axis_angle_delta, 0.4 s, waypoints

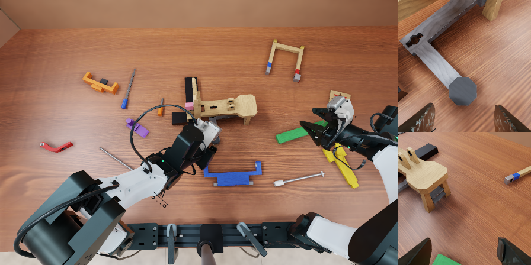R 313 -285 143, 65 60 -47, 67 -74 -2, 56. L 271 -5 48, 48 -54 -69, -66 -74 12, 49. Camera 62 30 787, 31 0 -95, -1 -100 0

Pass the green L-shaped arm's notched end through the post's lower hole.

right position: -2.9 -2.6 -0.5; rotation: -0.05 0.26 -0.97 26.5; gripper: 5.6
left position: -2.1 5.8 4.0; rotation: -0.92 -0.34 0.21 8.6; gripper: 5.0
